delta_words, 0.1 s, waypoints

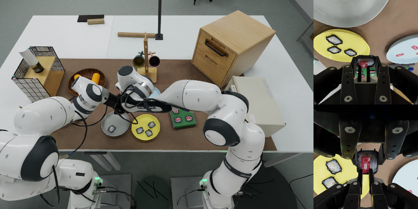R -133 913 544, 0 100 0, -4 0 100, 13. L -166 920 546, 65 76 1, -3 1 100, 37. Camera 1037, 1 85 53, 100 -2 0

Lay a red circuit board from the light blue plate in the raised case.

R left 1 away 2 tipaway 0 close 13 L right 0 tipaway 0 close 37
